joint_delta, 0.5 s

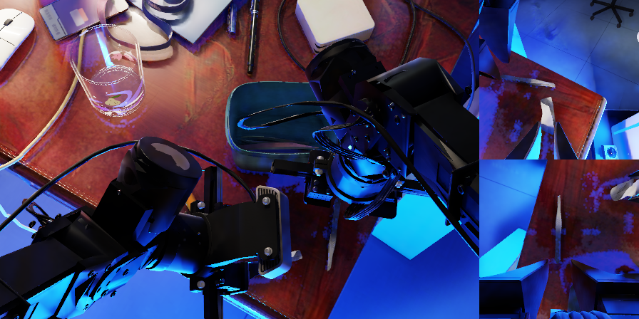R joints 24 118 92 -63 1 33, 362 -141 37, 0 0 -100, 15 99 0, 23. L joints -37 112 62 0 38 37, 295 -61 48, 1 -81 -59, -100 -2 1, 12. Camera 159 -5 689, 36 -3 -93, 1 -100 4

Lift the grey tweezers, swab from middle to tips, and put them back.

R498501499502503501501 L500497499501503499496
